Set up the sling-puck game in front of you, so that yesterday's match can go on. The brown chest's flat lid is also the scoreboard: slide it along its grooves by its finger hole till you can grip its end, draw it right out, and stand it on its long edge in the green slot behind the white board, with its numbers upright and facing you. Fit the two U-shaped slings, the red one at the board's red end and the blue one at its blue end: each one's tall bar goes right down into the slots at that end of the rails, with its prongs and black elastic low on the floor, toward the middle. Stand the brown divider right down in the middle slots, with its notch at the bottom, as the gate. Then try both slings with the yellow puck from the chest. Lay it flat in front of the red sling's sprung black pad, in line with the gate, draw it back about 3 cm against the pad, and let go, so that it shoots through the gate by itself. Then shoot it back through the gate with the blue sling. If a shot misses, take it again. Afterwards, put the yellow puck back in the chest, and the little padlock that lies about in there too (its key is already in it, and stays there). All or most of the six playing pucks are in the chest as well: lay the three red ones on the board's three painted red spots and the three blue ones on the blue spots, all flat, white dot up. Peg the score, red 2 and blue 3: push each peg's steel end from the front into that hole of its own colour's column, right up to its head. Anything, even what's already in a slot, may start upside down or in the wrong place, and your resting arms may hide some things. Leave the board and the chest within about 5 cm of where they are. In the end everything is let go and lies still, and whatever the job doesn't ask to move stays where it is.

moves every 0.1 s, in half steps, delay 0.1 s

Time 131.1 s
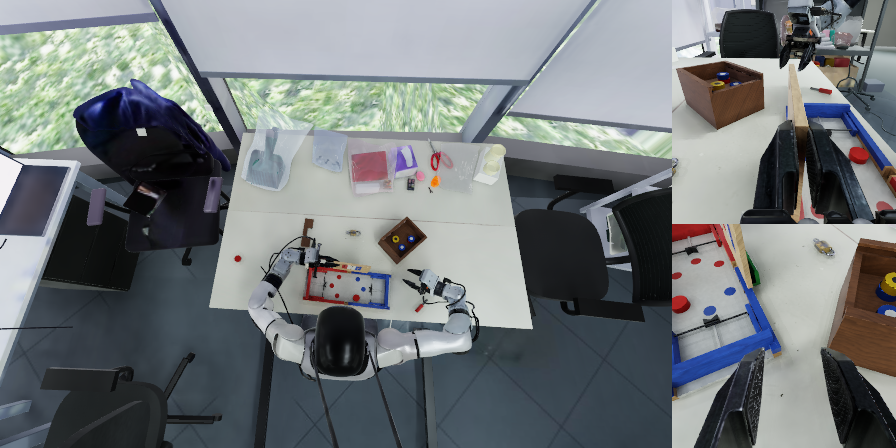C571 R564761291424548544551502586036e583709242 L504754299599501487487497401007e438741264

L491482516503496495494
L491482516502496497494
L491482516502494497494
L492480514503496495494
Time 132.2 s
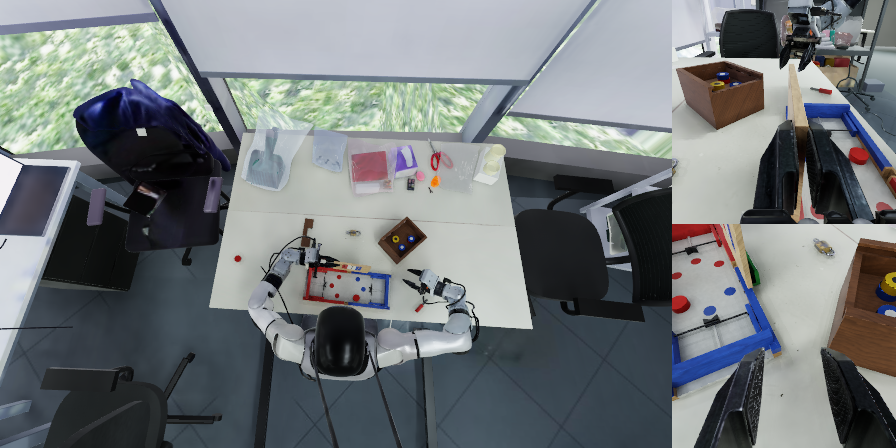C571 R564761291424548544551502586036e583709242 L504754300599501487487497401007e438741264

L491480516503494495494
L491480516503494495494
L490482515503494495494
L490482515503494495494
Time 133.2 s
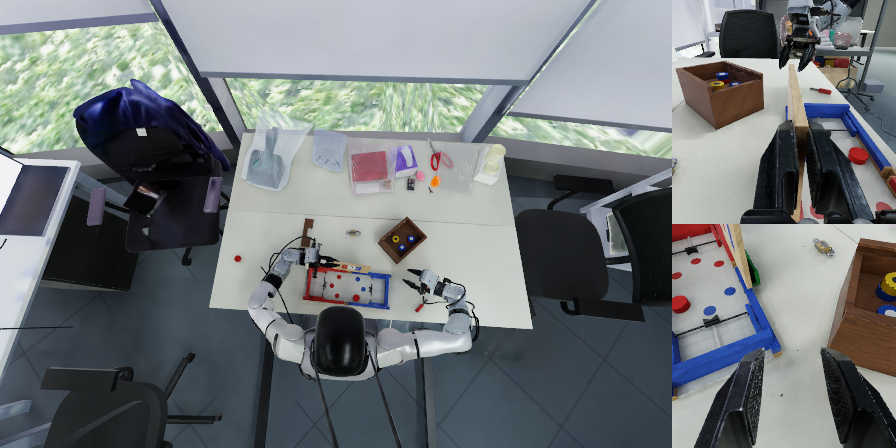C571 R564761291424548544551502586036e583709242 L504754299599501487487497401007e438741264

L491482516503494495494
L491482516503496495494
L491482516502496497494
L491482516502494497494
L491480516503494495494
L491480516505496496494
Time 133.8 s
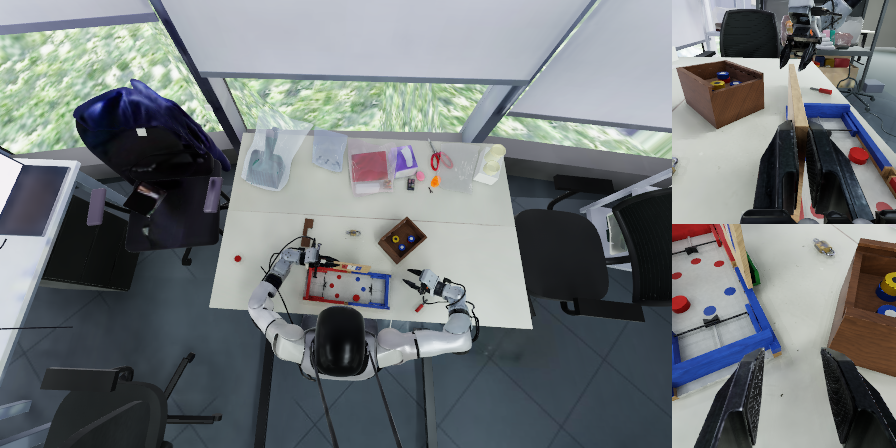C571 R564761291424548544551502586036e583709242 L504754299599501487487497401007e438741264

L491482516503494495494
L491482516503494495494
L491482516503494495494
L491482516503496495494
L491482516503496495494
L491482516503494495494
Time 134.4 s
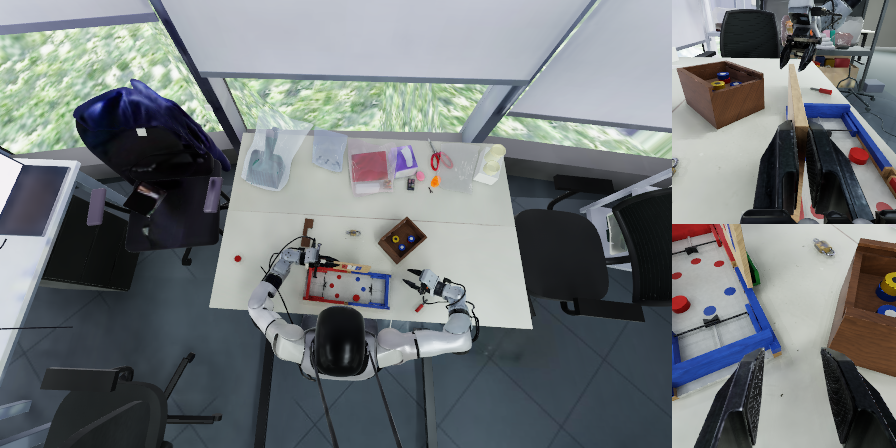C571 R564761291424548544551502586036e583709242 L504754300599501487487497401007e438741264

L492480514505494496494
L492480514505496496494
L491482516503496495494
L491482516503496495494
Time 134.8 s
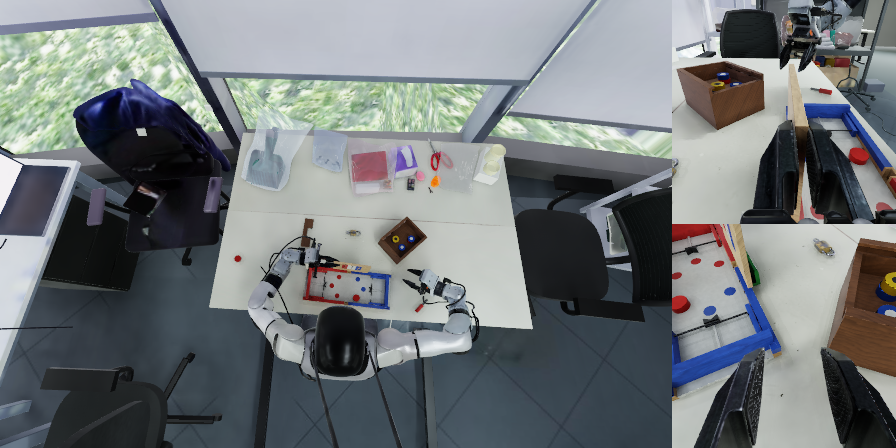C571 R564761291424548544551502586036e583709242 L504754300599501487487497401007e438741264

L491482516503496495494
L491480516503494495494
L491480516503494495494
L492480514503494495494
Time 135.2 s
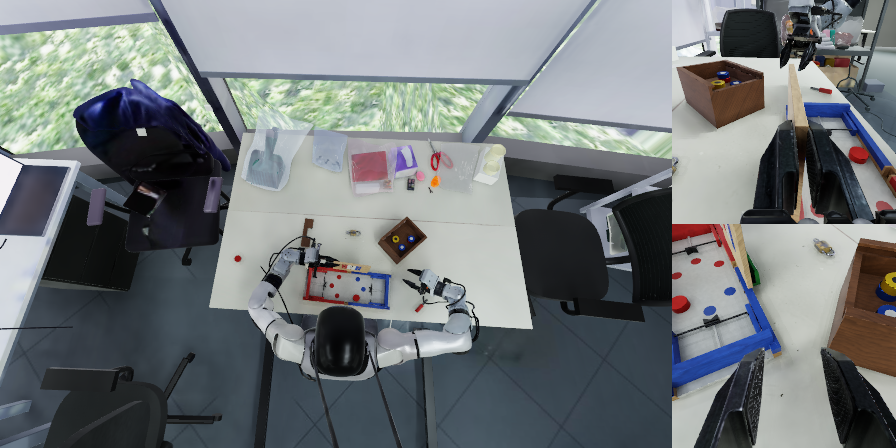C571 R564761291424548544551502586036e583709242 L504754299599501487487497401007e438741264

L491480516503496495494
L491482516503496495494
L491482516503494495494
L491480516503494495494
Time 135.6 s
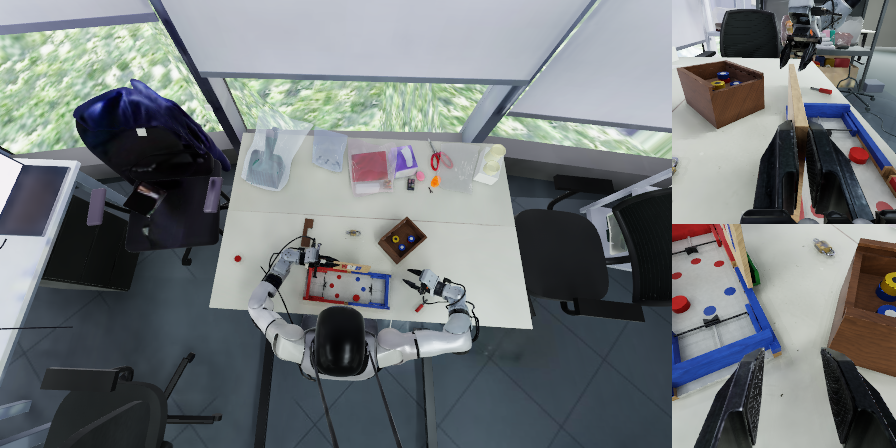C571 R564761291424548544551502586036e583709242 L504754300599501487487497401007e438741264

L491480516505494496494
L491482516503494495494
L491482516503496495494
L491482516503496495494
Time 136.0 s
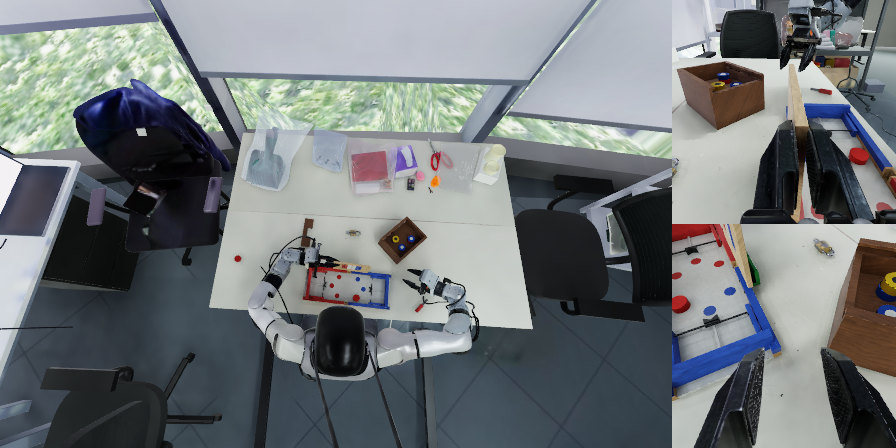C571 R564761291424548544551502586036e583709242 L504754300599501487487497401007e438741264

L491484516502494497494
L492482514503494495494
L492480514503496495494
L492482514503496495494
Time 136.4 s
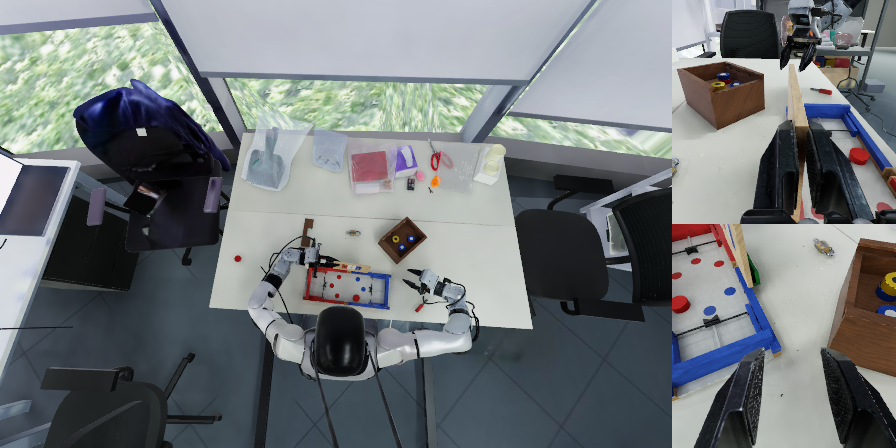C571 R564761291424548544551502586036e583709242 L504754300599501487487497401007e438741264

L491482516503496495494
L491482516503496495494
L491482516503494495494
L492480514505494496494
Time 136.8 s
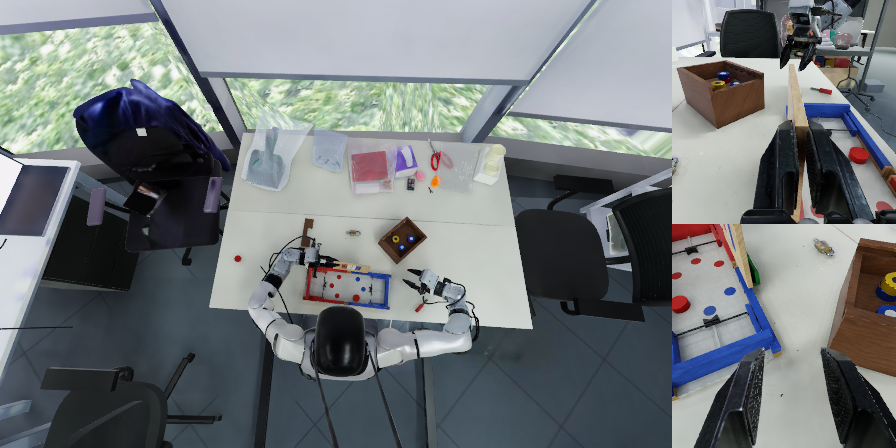C571 R564761291424548544551502586036e583709242 L504754300599501487487497401007e438741264

L492480514505494496494
L492482514503496495494
L491484516502496497494
L491484516502494497494
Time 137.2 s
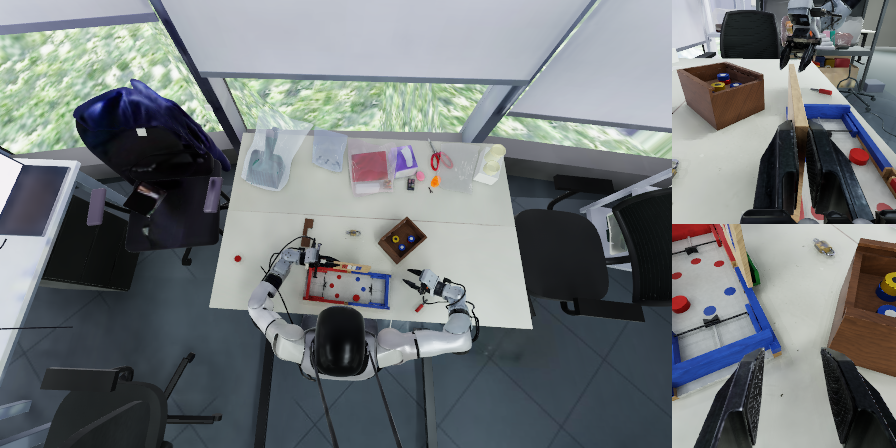C571 R564761291424548544551502586036e583709242 L504754300599501487487497401007e438741264

L490482515503494495494
L490482515503496495494
L491482516503496495494
L491482516502494497494
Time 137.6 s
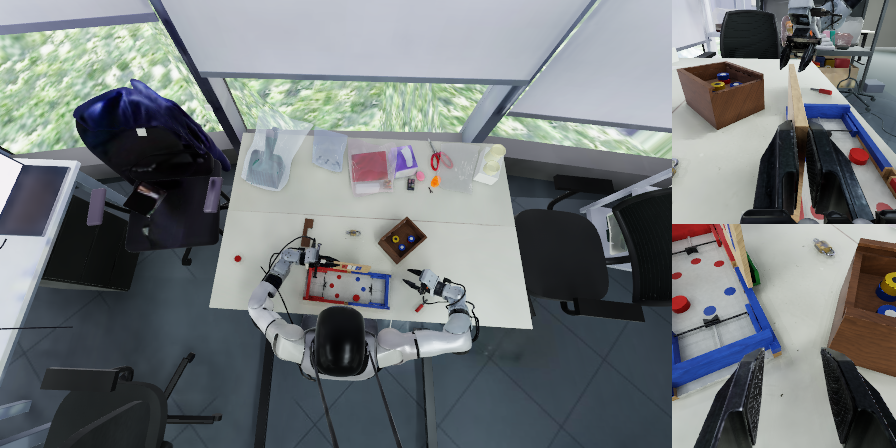C571 R564761291424548544551502586036e583709242 L504754300599501487487497401007e438741264

L491482516503494495494
L492480514503496495494
L491482516503496495494
L491482516503494495494
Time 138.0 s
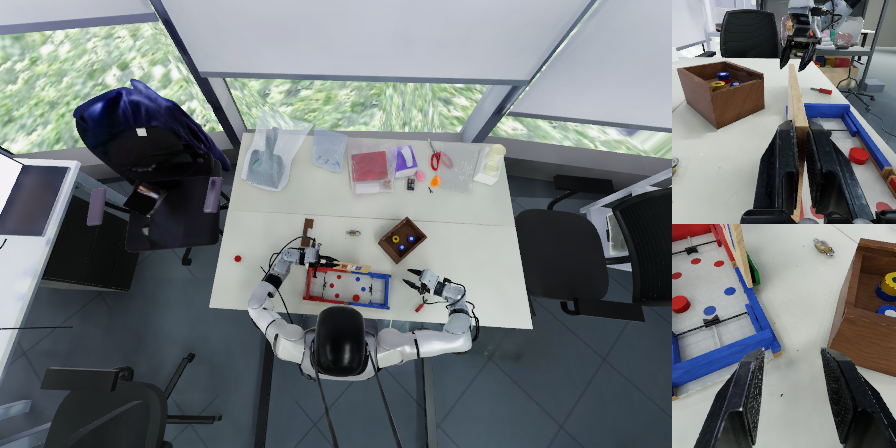C571 R564761291424548544551502586036e583709242 L504754300599501487487497401007e438741264

L492482514503494495494
L492480514503494495494
L490476518505494496494
L487472518505494496494
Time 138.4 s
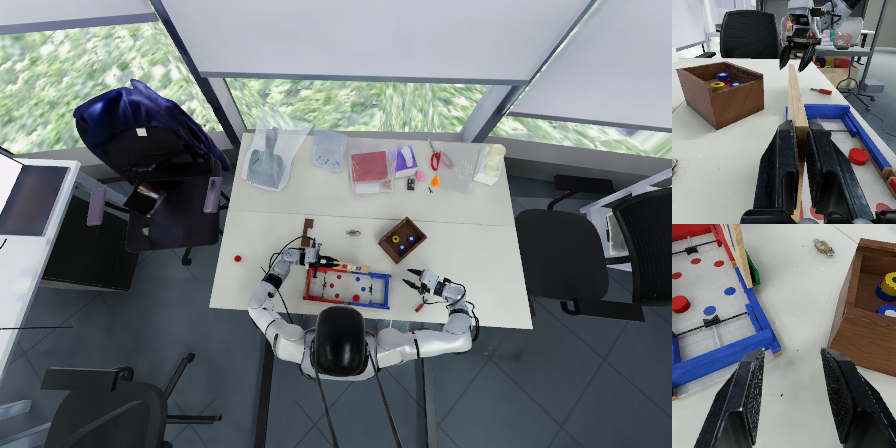C571 R564761291424548544551502586036e583709242 L504753299599501487487497401007e438741264

L486468520505494493494
L486462520505494493494
L485460521506494492494
L487464518505494493494
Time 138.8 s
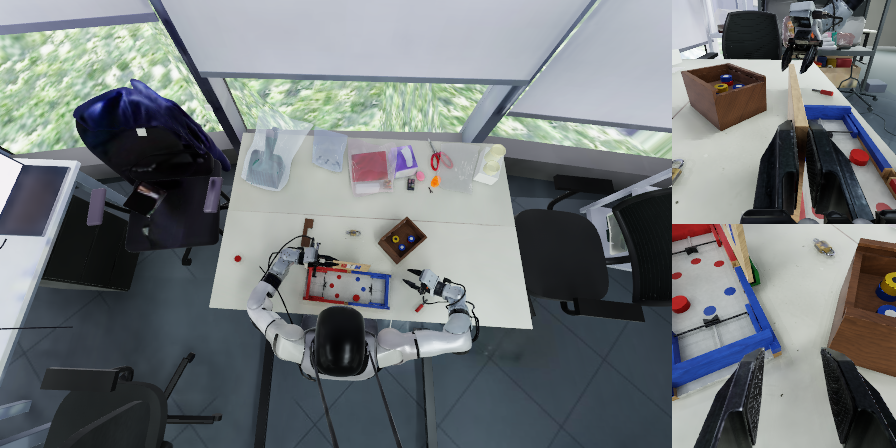C571 R564761291424548544551502586036e583709242 L503752300599501488488498401007e438740264

L491470523505494493494
L492476529505494493494
L492480529503494492494
L489486522502494494494
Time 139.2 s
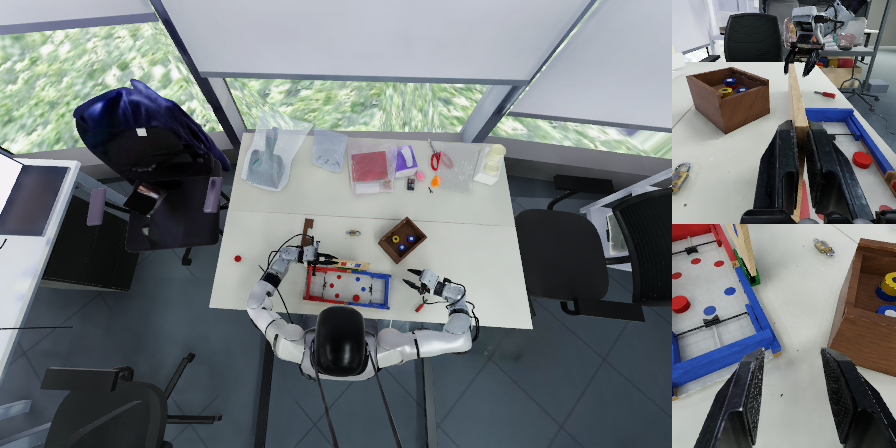C571 R564761291424548544551502586036e583709242 L503751302599500489489499401007e438740265

L490490518503494495494
L491490516503496495494
L491490516503496495494
L492492514503496495494
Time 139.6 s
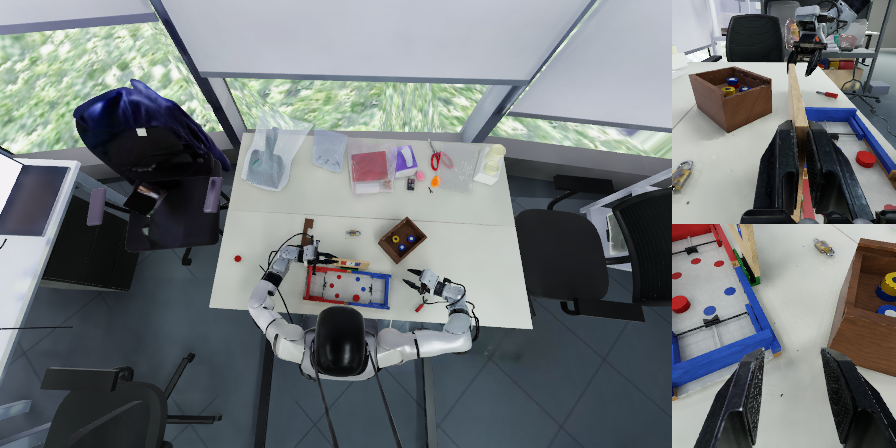C571 R564761291424548544551502586036e583709242 L503752302599500489489498401007e439740265

L492488514505496496494
L491486513503496495494
L491486513502496497494
L491484513503496495494
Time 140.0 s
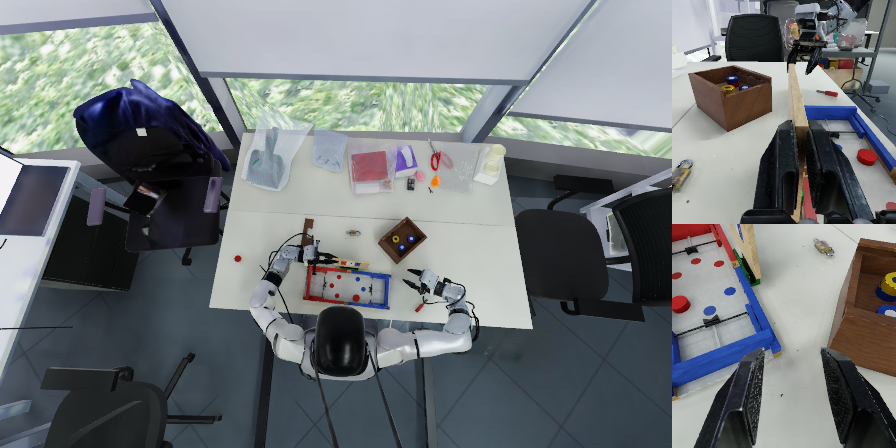C571 R564761291424548544551502586036e583709242 L503753302599500489489499401007e439741265

L491484513503494495494
L491484513503494495494
L492482514502496497494
L492482514502496497494
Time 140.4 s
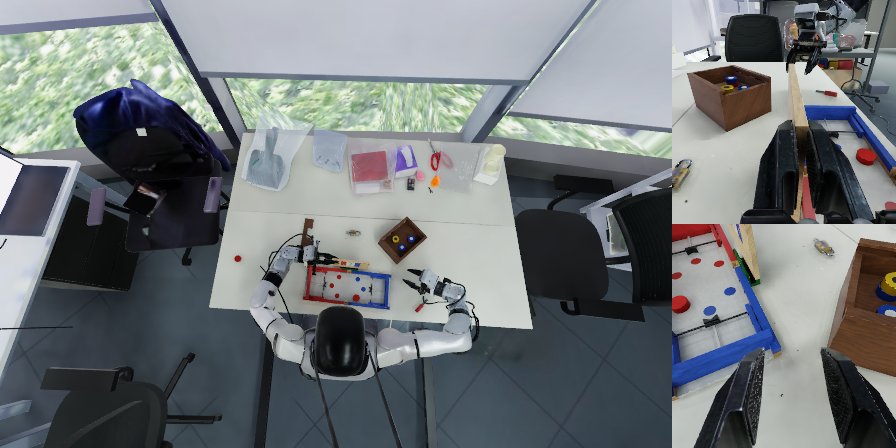C571 R564761291424548544551502586036e583709242 L503753302599499488488499401007e439741265

L491482513502496497494
L491482513503494495494
L491482513503496495494
L490484515503496495494
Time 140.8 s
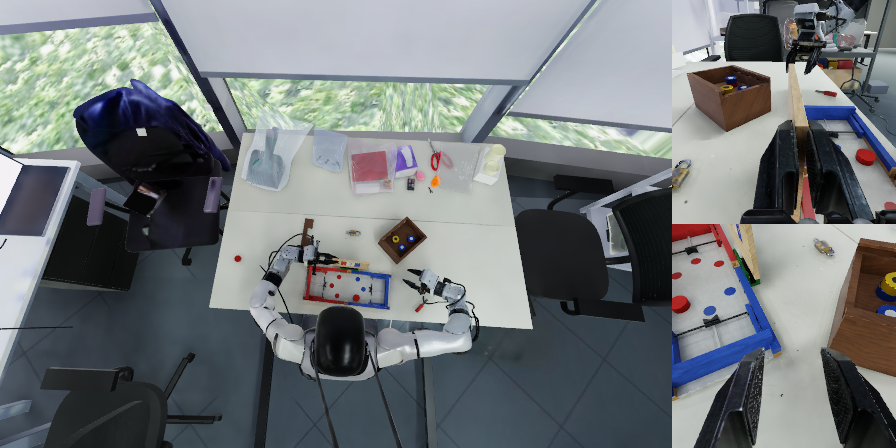C571 R564761291424548544551502586036e583709242 L503753302599500488488499401007e439741265

L491484516503494495494
L491482516503494495494
L492480514505496496494
L492482514503496495494
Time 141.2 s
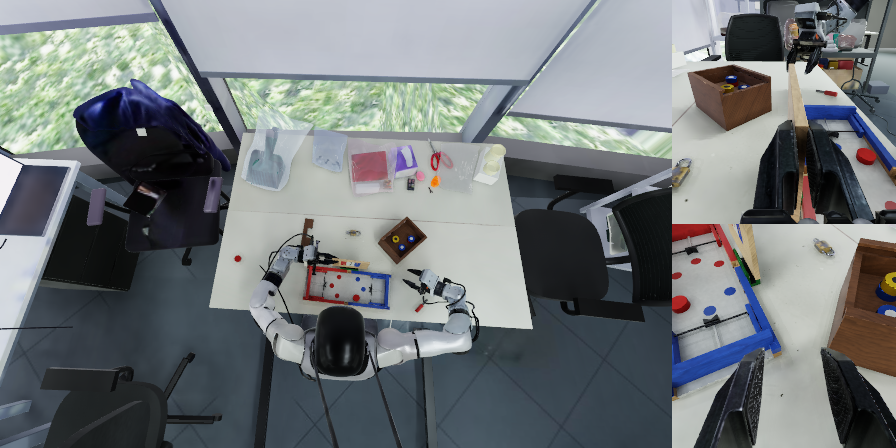C571 R564761291424548544551502586036e583709242 L503753302599500489489499401007e439741265

L492482514503496495494
L492480514503494495494
L492480514505494496494
L491480513505496496494
L490484515502496497494
L490484515502496497494
L490482515502494497494
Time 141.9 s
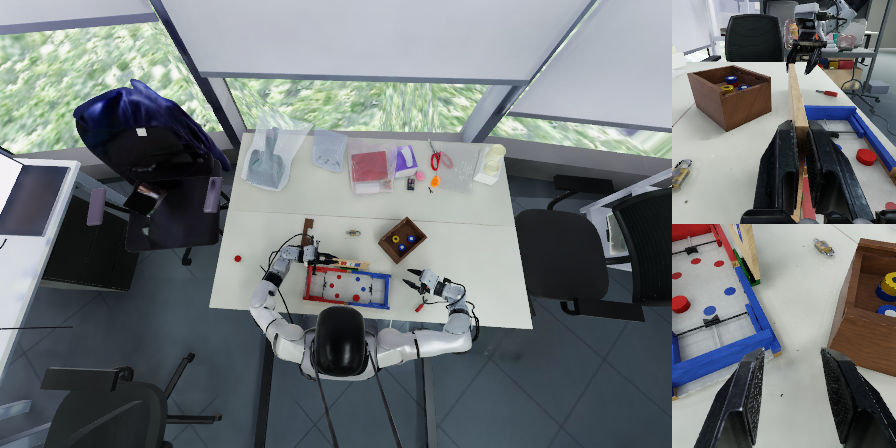C571 R564761291424548544551502586036e583709242 L503753302599500489489499401007e439741265

L491482516503494495494
L492480514503496495494
L491482516503496495494
L491482516503494495494
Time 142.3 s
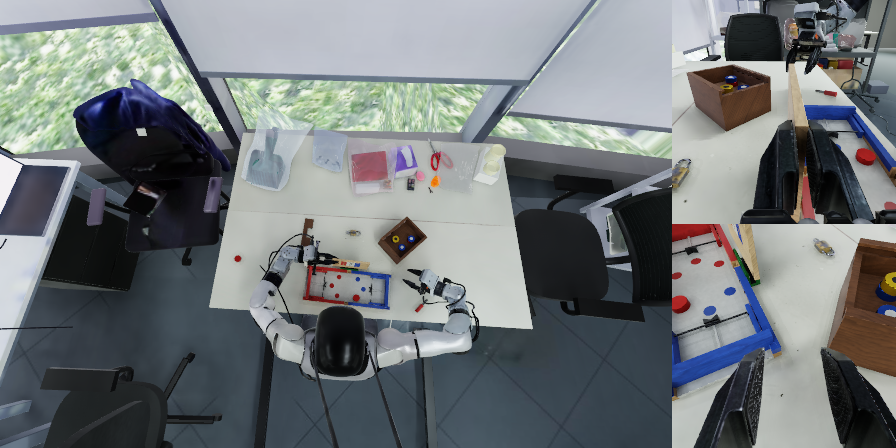C571 R564761291424548544551502586036e583709242 L503753302599500488488498401007e439741265

L491482516503494495494
L492480514505496496494
L492480514503496495494
L492480514503496495494
L491486513505494496494
L491492513505494496494
L491494513505496496494
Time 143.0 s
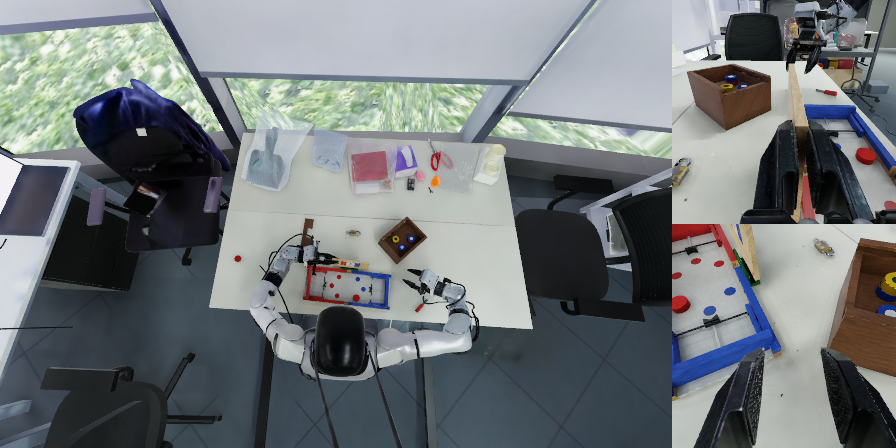C571 R564761291424548544551502586036e583709242 L503753302599500488488499401007e439741265

L490492515503496495494
L491490513502496497494
L491488513502496497494
L491488513502496497494
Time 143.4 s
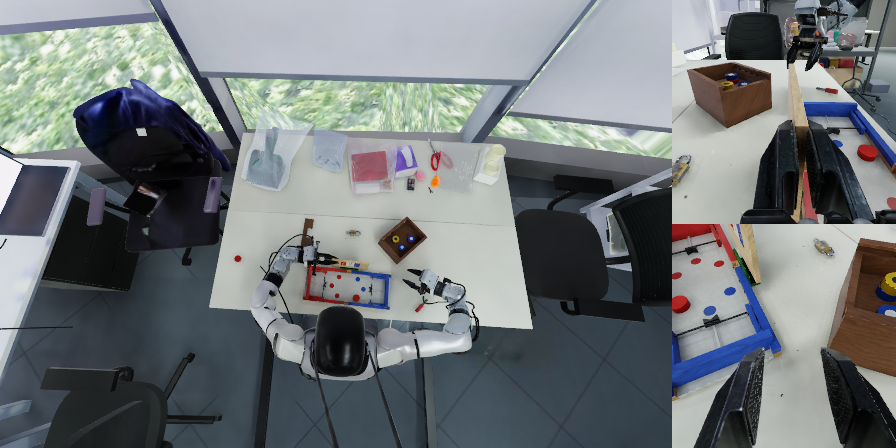C571 R564761291424548544551502586036e583709242 L502754302599500489489499401007e440742265

L491488513502494497494
L491488513503494495494
L492488511503496495494
L492490514505496496494
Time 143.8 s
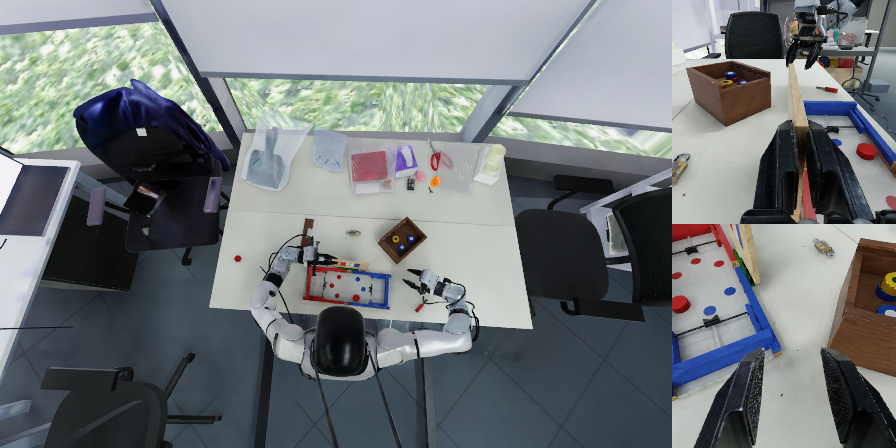C571 R564761291424548544551502586036e583709242 L502755302599500489489499401007e440742265

L492492514504496498494
L492494514502496497494
L492496514502494497494
L492498514502494497494
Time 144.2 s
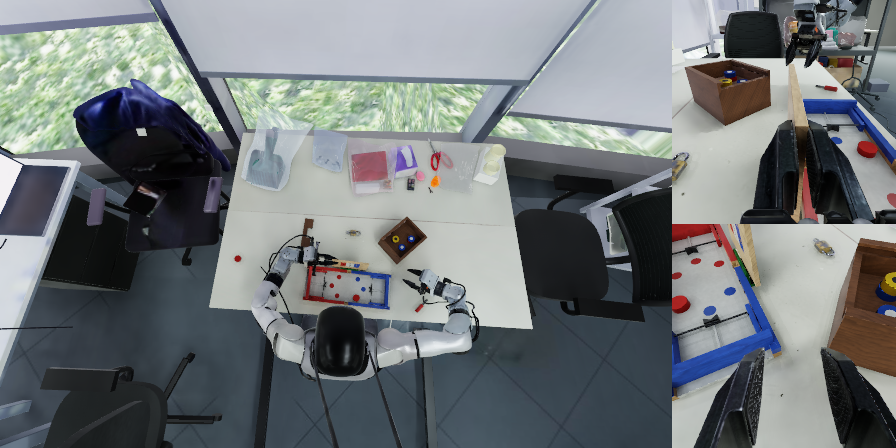C571 R564761291424548544551502586036e583709242 L503756302599500488488499401007e441743265

L491500516504494498494
L491502516502494497494
L491502516502494497494
L490502515502494497494
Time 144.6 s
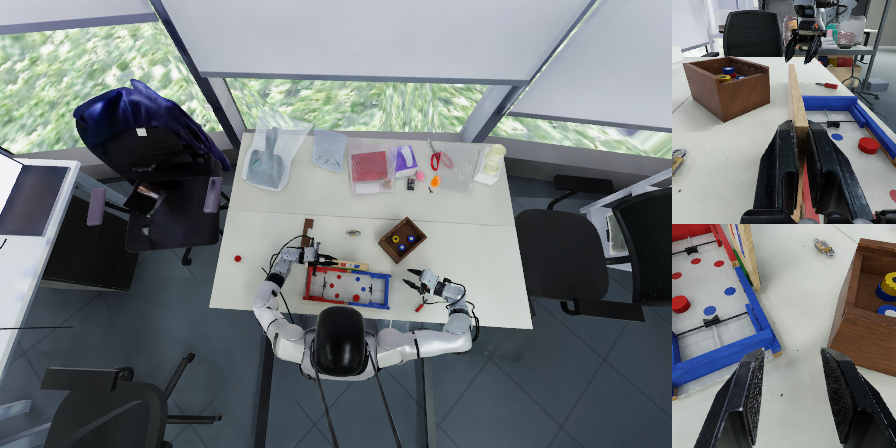C571 R564761291424548544551502586036e583709242 L503758302599500488488499401007e442744265

L490500515504494498494
L490498515502494497494
L491496516502494497494
L491494516502494497494
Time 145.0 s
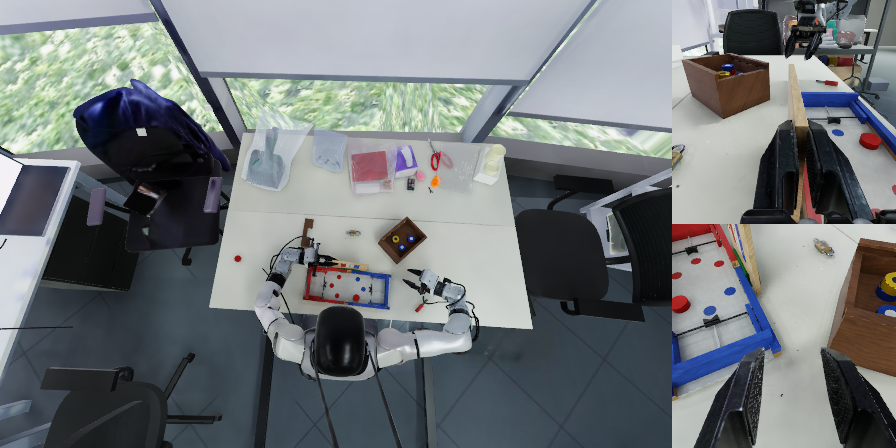C571 R564761291424548544551502586036e583709242 L503760302599500488488499401007e443745265

L491490516502494497494
L491490516501494498494
L491490516501494498494
L491490516501494498494
L491490516501494498494
L491490516501494498494
L491490516501494498494
L491490516501494498494
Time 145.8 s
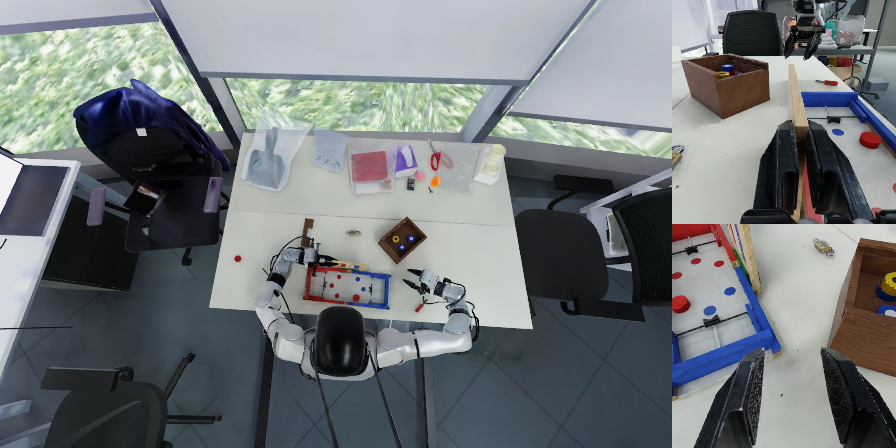C571 R564761291424548544551502586036e583709242 L502760302599500487487500401007e443745265

L492492514502494497494
L495492511502494497494
L496492509
L497492508
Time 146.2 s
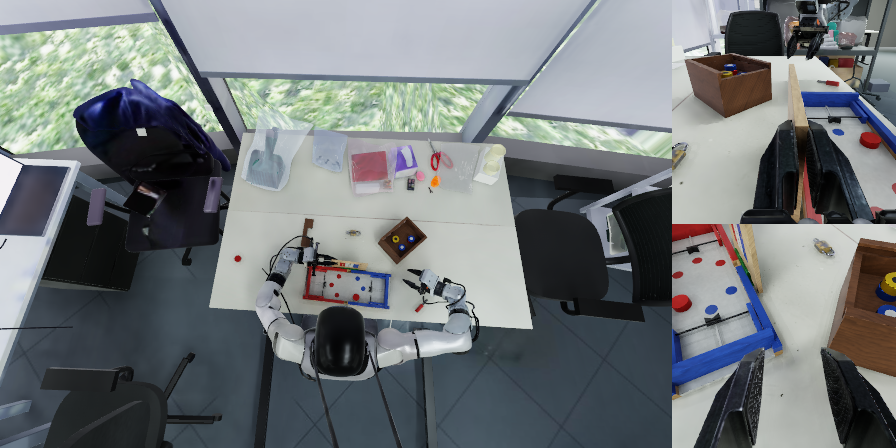C571 R564761291424548544551502586036e583709242 L502760302599499488488499401007e443745266

L497492508
L497492508
L497492508
L497492508
L497492508
L497492508
L499494504
L500496503
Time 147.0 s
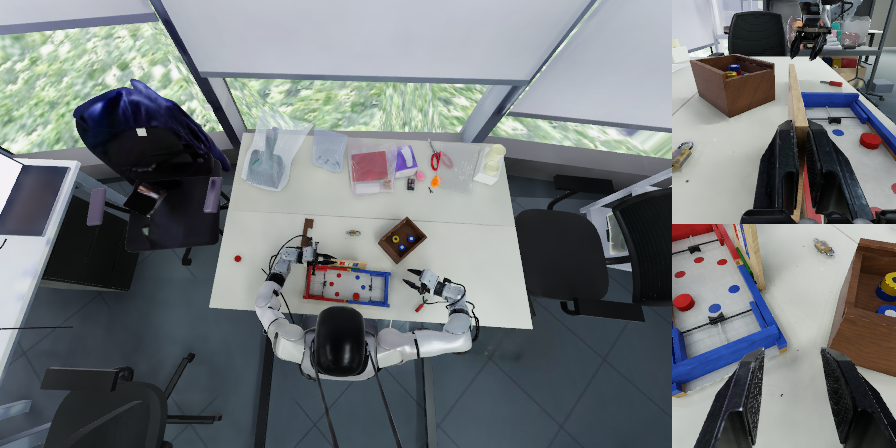C571 R564761291424548544551502586036e583709242 L501760303600499490490500400007e443744266

L502496501
L502496501
L502496501
hold
L500494507
L501492513502496497494
L502492514
L503496510
L504502505
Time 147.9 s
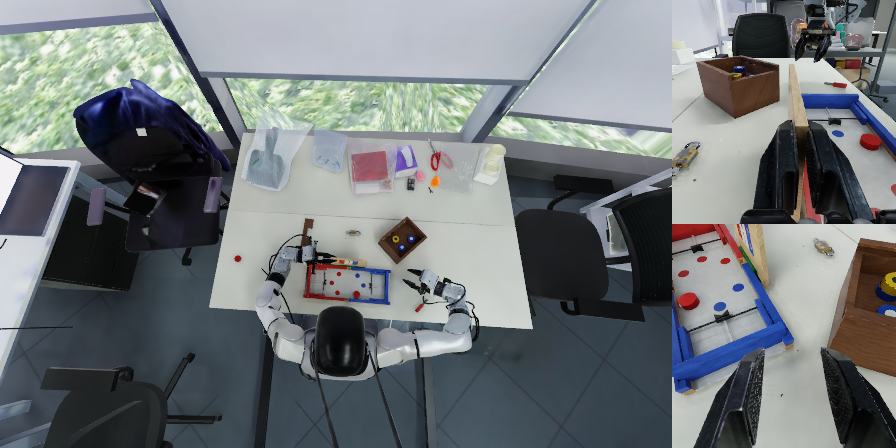C571 R564761291424548544551502586036e583709242 L501759305600498492492500400007e444745266

L503502502
hold
hold
hold
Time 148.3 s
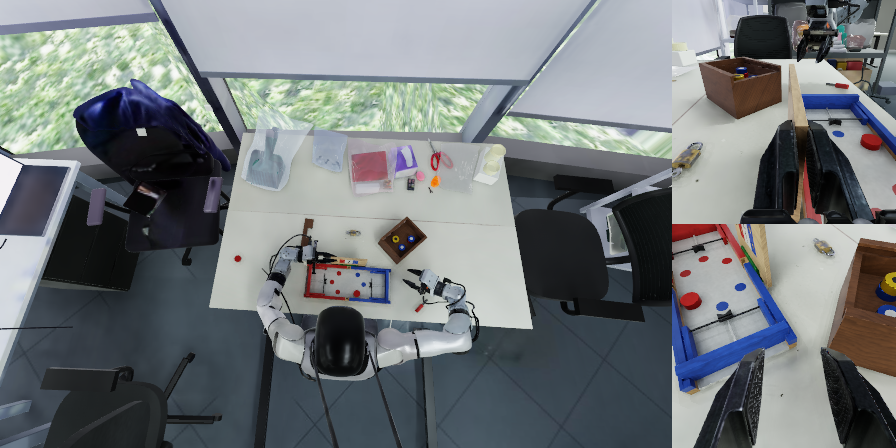C571 R564761291424548544551502586036e583709242 L501759305600498492493501400007e444745266

L503496507
L502492511501498498494
L501490513501496498494
L499496509
L501502506
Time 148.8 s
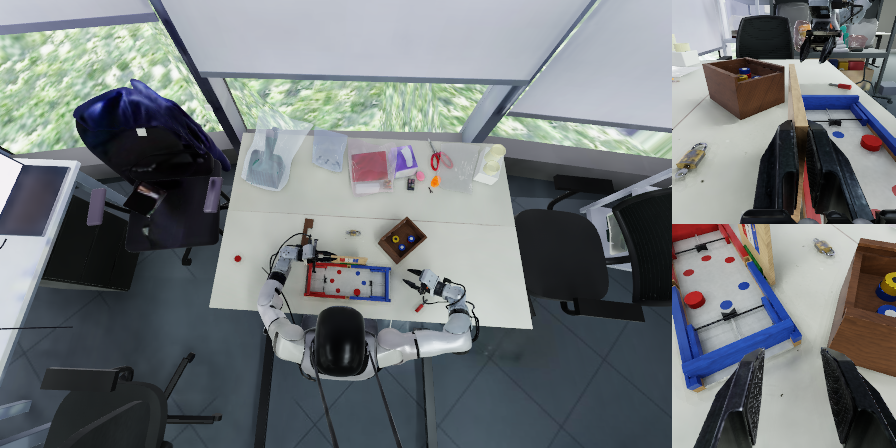C571 R564761291424548544551502586036e583709242 L501759307600498494494501400007e445745267

L500502503
hold
hold
hold
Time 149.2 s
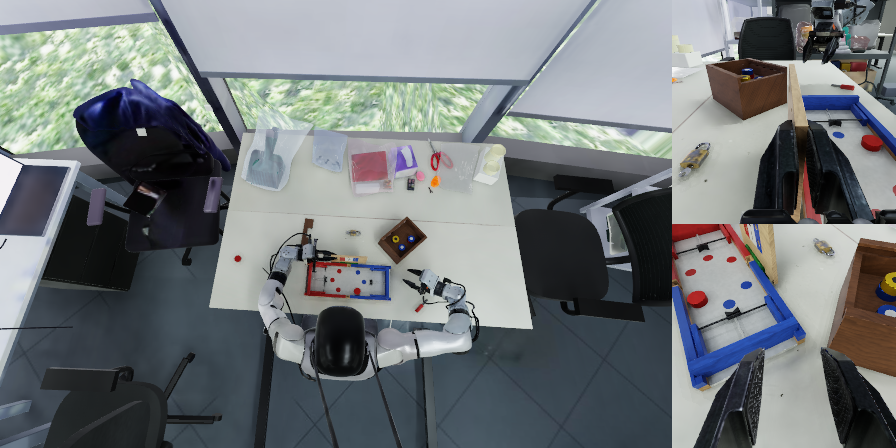C571 R564761291424548544551502586036e583709242 L501759307600497494494501400007e446745267

L505500503499500502494
L509502504498500503494
L509506504
L507512500
L504512498
L502510497
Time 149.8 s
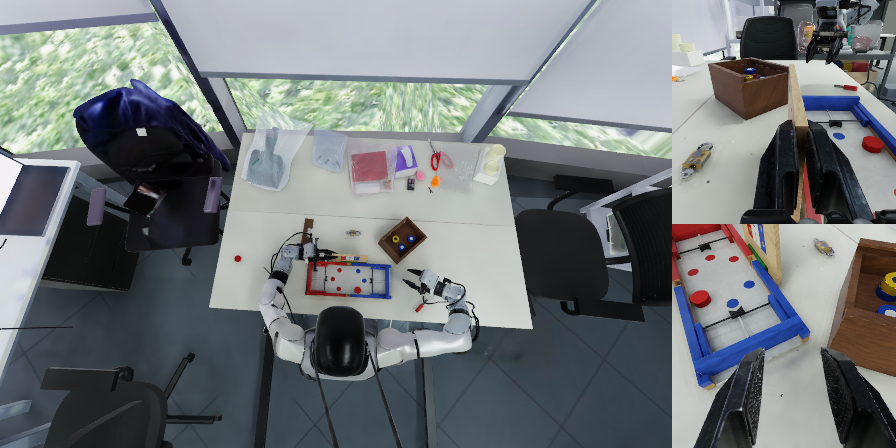C571 R564761291424548544551502586036e583709242 L502760308600497495495500400007e446745268

L501506496
L501506496
L501506496
L501506496
L501506496
L501506496
L501506496
L501506496
L501506496
L501506496
L501506496
L500506497
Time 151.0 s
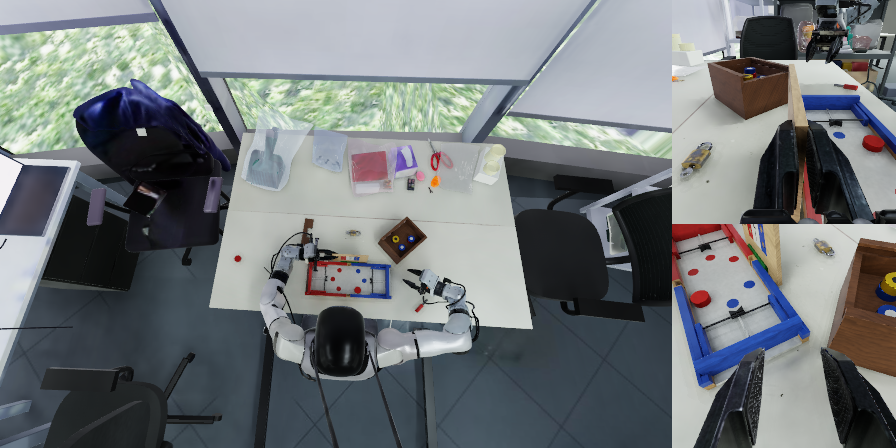C571 R564761291424548544551502586036e583709242 L503760308600497495495501400007e447745268

L500504497
L500504497
L500504497
L500504497
L500504497
L500504497
L500504497
L500504497
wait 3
L501502498497500500516
L501502498497500500516
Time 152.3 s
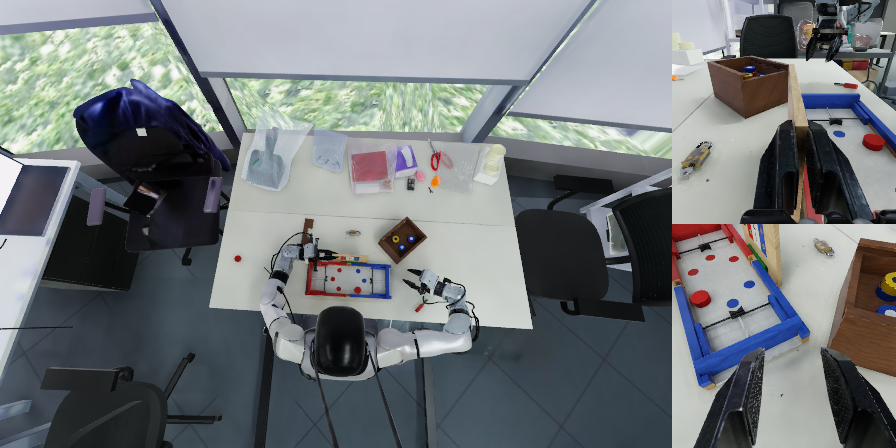C571 R564761291424548544551502586036e583709242 L503760308600498495495501400009e447745268

L500500497498500499513
L501498496
hold
hold
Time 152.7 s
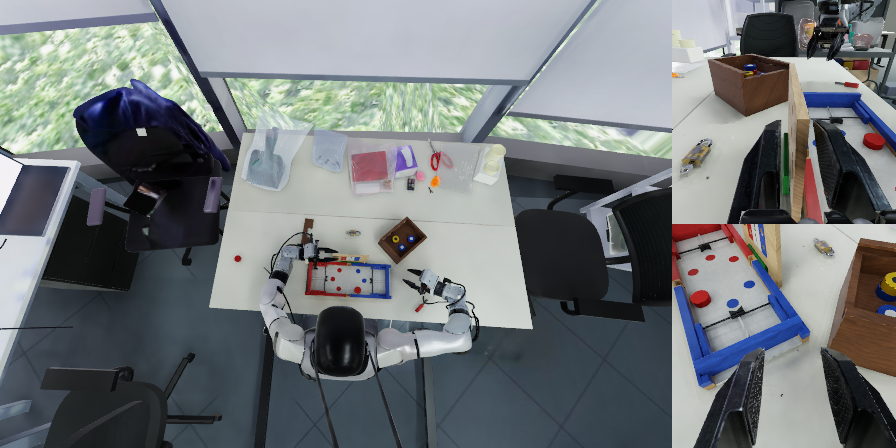C571 R564761291424548544551502586036e583709242 L503760308600498495495500400022e446745268

hold
hold
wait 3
L483500503
L466500503
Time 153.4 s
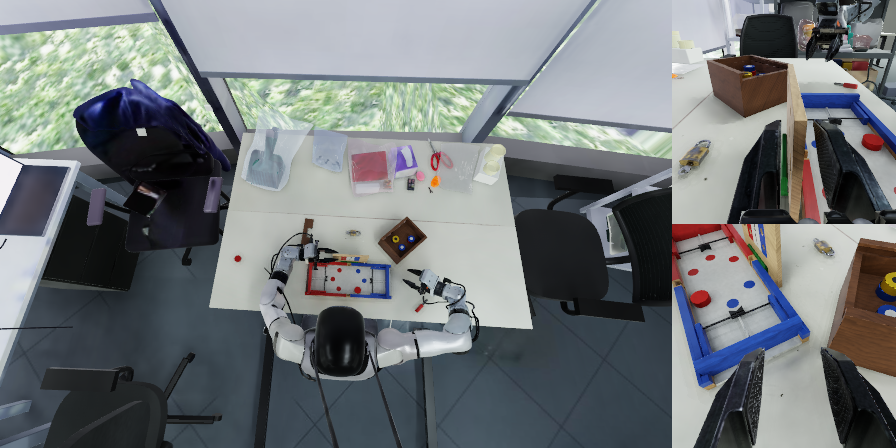C571 R564761291424548544551502586036e583709242 L501760308600498495495500400022e446745267

L447502509498496503536
L439500514497492505536
L449498528491482509523
L464496538486472512506
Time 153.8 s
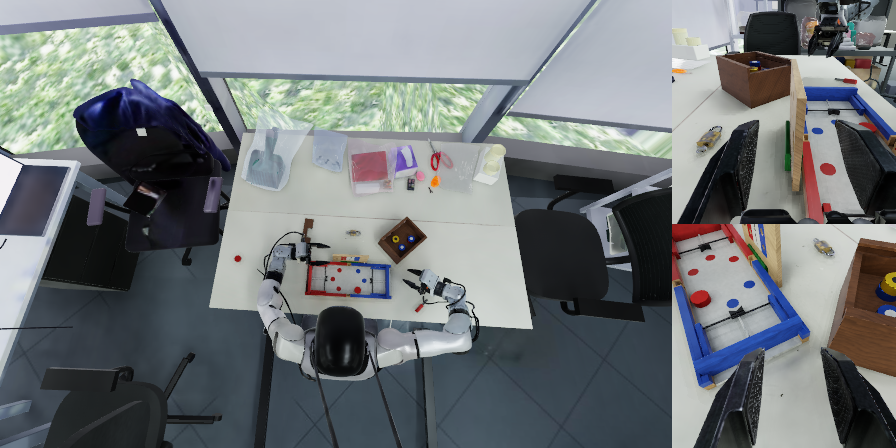C571 R564761291424548544551502586036e583709242 L493760310600501500500499400056e443743266

L477496540484466516500
L487498535484466516500
L487500532484464516500
L487502530484464516500
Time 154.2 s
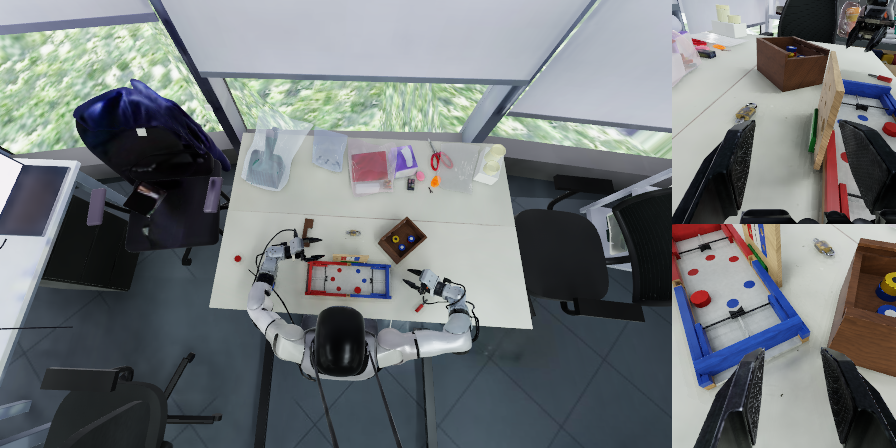C571 R564761291424548544551502586036e583709242 L488760317597512521522491403057e436739263

L484504526483464517500
L483504525483464517500
L482506522484462516500
L481506521484462516500
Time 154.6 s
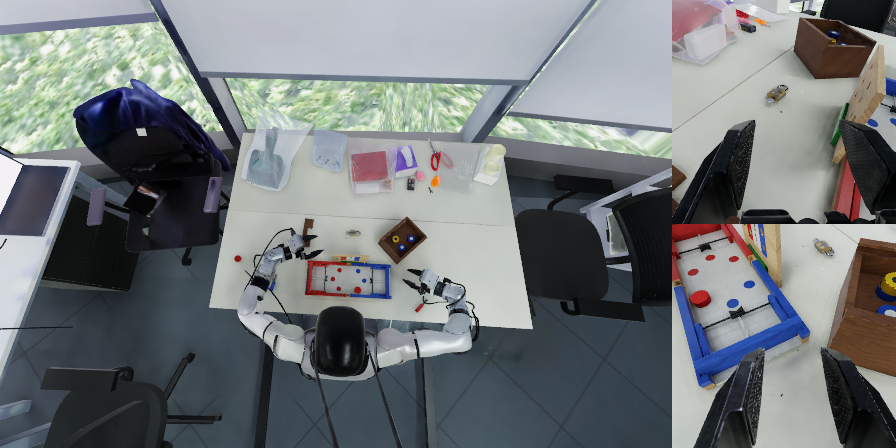C571 R564761291424548544551502586036e583709242 L485761322587527542547485413057e431735259

L480504518484462516500
L479506517486462517500
L478508511486462517500
L476510510486462517500
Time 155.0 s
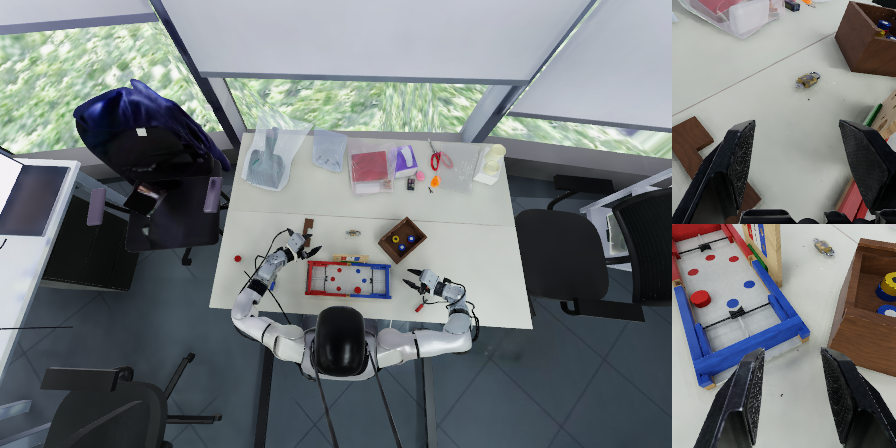C571 R564761291424548544551502586036e583709242 L482763324574538556564484425057e428732257

L475510507486462517500
L477512506485462518500
L474514502485462518500
L474514499485462518500
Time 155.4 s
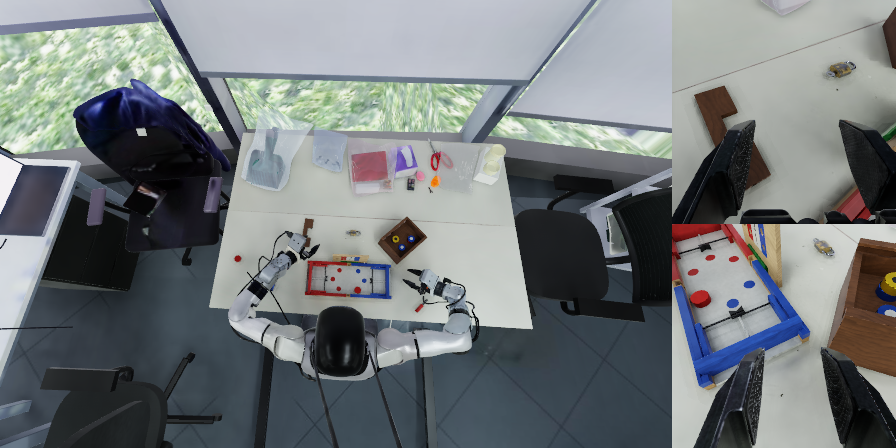C571 R564761291424548544551502586036e583709242 L477766324553553567583486446057e427730256

L472512498487462518500
L472514495487462518500
L474514492487464518500
L476516488486464517500
